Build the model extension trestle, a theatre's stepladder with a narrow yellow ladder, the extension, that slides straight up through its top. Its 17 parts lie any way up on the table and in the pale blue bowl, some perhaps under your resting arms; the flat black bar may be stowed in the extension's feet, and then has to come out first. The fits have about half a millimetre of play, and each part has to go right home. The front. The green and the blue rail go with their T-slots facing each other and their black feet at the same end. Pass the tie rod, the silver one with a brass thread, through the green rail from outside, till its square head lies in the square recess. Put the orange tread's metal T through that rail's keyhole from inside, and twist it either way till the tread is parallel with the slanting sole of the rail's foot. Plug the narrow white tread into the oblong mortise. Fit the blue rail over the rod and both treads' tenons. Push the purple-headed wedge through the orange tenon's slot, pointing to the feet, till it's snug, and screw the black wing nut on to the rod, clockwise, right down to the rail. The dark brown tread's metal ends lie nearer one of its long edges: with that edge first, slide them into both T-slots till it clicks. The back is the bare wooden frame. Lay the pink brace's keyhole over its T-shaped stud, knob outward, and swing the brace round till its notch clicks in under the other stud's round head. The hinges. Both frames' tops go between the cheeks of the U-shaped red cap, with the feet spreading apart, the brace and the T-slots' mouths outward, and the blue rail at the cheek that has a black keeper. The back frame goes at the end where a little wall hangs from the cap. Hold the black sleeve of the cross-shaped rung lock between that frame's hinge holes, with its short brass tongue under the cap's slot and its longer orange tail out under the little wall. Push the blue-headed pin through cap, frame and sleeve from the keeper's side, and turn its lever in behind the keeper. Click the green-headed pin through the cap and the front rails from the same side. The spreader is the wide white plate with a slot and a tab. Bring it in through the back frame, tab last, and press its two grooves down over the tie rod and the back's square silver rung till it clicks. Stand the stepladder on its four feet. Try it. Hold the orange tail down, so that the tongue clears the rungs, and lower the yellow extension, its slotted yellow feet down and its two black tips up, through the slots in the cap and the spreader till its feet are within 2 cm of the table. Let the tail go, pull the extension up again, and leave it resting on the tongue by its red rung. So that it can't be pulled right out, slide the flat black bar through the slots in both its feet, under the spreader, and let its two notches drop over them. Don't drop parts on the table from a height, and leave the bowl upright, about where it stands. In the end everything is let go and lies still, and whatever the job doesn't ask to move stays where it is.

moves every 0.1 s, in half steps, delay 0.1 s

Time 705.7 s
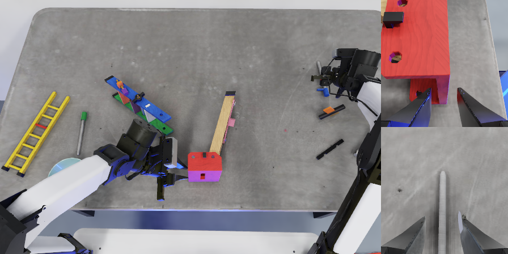C566 R610701390499574568600500502029 L495689300571570500499501400023

R496524516
R497518518
R498520515
R497520513
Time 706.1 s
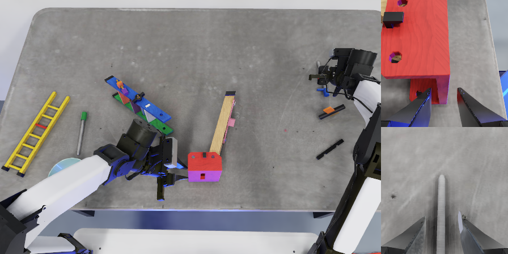C566 R610704393499574568600500502029 L495689300571570500499501400023

R497514511
R496514509
R496516509
R496518509
